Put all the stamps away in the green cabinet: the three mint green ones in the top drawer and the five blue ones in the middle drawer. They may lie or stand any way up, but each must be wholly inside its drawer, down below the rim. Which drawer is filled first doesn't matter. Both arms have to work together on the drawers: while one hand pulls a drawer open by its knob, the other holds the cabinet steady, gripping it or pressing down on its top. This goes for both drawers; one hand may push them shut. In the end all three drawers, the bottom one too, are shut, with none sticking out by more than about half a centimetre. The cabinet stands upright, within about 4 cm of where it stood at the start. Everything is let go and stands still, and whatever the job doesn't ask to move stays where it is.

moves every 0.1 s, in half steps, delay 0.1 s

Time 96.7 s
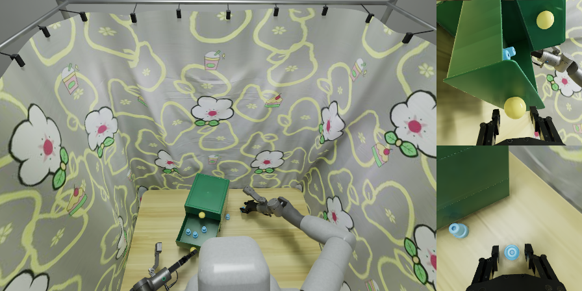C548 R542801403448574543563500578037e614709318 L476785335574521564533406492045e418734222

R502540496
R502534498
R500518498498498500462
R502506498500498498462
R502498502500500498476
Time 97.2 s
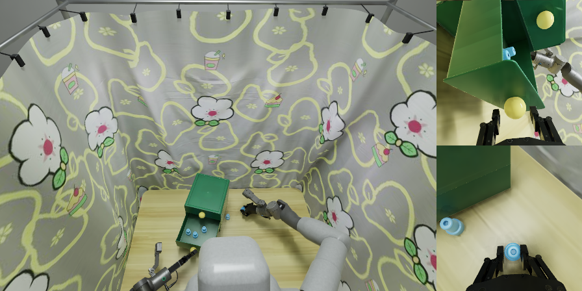C548 R542808402448575542562500578018e612711319 L476785335574521564533406492045e418734222

R500498500500500500483
R500498502500500500483
R500498500500500500483
R500468500
R498436498
R488404499
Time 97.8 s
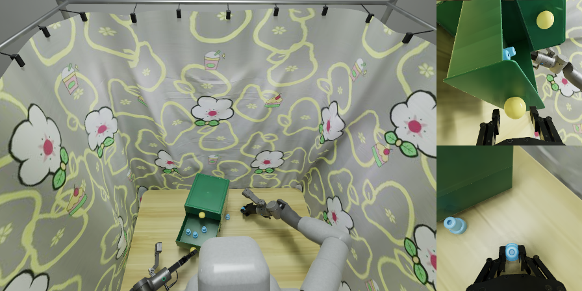C548 R542802401448575541562500578018e614709318 L476785335574521564533406492045e418734222

R478392491
R482430495
R494472500
hold
hold
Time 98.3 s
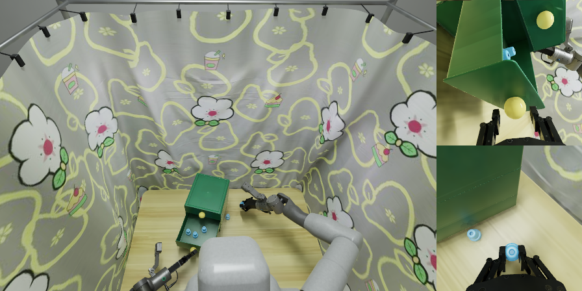C548 R539789400448574541562500579018e619702316 L476785335574521564533406492045e418734222

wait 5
R489484480
R476468461500496500490
R461448440500490502490
R455438428500490502490
R453436426500490502490
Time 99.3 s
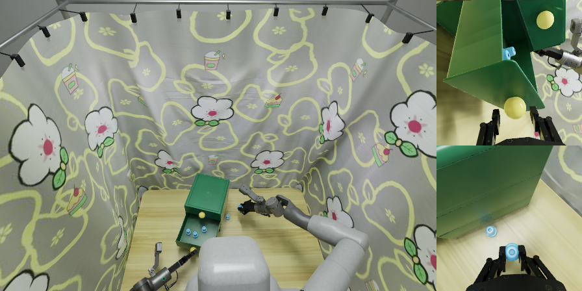C548 R533780388446575539559500581018e623699313 L476785335574521564533406492045e418734222

R453436428502488502490
R459446440502488500490
R466456447500490500490
R468466451500492502490
R466472451502490502490
